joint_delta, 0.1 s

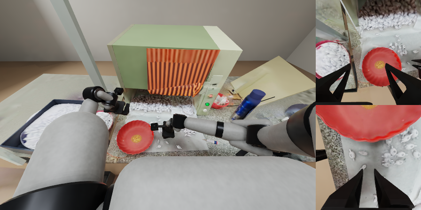R joints -28 26 -69 -100 -14 55 -44, 402 12 60, 2 22 -98, 100 -1 1, 28. L joints 3 37 12 -128 60 89 19, 481 280 217, 42 -7 -90, -17 -99 0, 89. Torso joints 704. Base. Camera 64 58 698, 70 0 -72, 0 -100 0

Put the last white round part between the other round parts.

R500514533511512496500501 L500500500500500500500501 B500500500
